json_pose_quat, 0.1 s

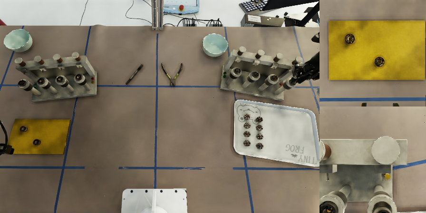R 550 -600 158, -1 0 -100, -22 -97 0, 24. L 260 536 158, 0 1 -100, -1 -100 -1, 39. Camera 186 -21 802, 35 0 -93, 0 -100 0
{"right": {"position": [0.550, -0.600, 0.158], "rotation": [0.000, -0.994, 0.112, 0.004], "gripper": 0.024}, "left": {"position": [0.260, 0.536, 0.158], "rotation": [0.003, -1.000, 0.006, 0.002], "gripper": 0.039}}

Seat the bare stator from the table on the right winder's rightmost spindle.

{"right": {"position": [0.549, -0.600, 0.154], "gripper": 0.000}, "left": {"position": [0.260, 0.536, 0.157], "rotation": [0.003, -1.000, 0.007, 0.002]}}
